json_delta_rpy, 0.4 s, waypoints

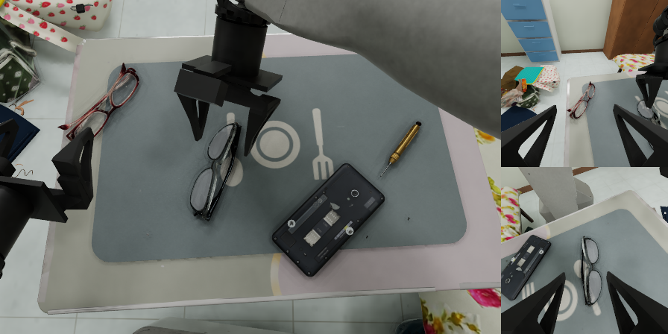R 480 56 62, -71 10 -70, 23 97 -9, 65. L 441 247 117, 92 -1 -38, -1 -100 -1, 89. Camera 320 -7 494, 28 5 -96, 13 -99 -2

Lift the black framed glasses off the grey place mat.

{"right": {"position": {"x": 3.7, "y": 6.5, "z": -2.3}, "rotation": {"roll": 0.0, "pitch": -0.4, "yaw": 0.7}, "grip": 0.73}, "left": {"position": {"x": -0.1, "y": 0.0, "z": -0.2}}}
